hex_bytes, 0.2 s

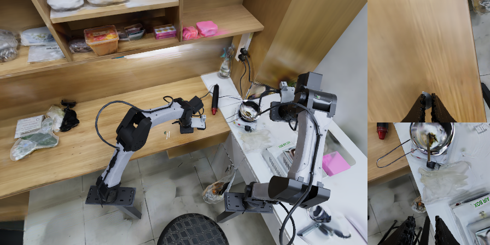R 371 595 431, 1 89 47, 100 3 -6, 20. L 44 872 523, 13 98 14, 4 13 -99, 8. Camera 917, 2 84 55, 100 -3 0

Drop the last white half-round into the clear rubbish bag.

800800800800800800C9C8FF9067FC83088C7B5FFF
